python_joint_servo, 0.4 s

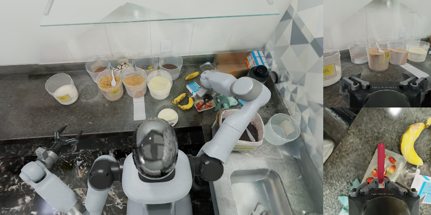R joints -117 -59 47 90 22 10 -47, 515 -364 234, 10 -14 -99, 77 64 -2, 13. L joints 103 -71 -106 -116 -25 30 79, 301 462 371, 89 -38 -26, -40 -92 -1, 102. Camera -187 -7 1390, 50 -3 -86, -6 -100 0
right.servo_j([-2.048, -1.034, 0.825, 1.570, 0.389, 0.170, -0.820])
right.gripper.move(0.013)
left.servo_j([1.789, -1.234, -1.852, -2.017, -0.444, 0.525, 1.382])
left.gripper.move(0.102)

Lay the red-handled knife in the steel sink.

right.servo_j([-1.834, -1.015, 0.823, 1.599, 0.497, 0.206, -0.996])
right.gripper.move(0.000)
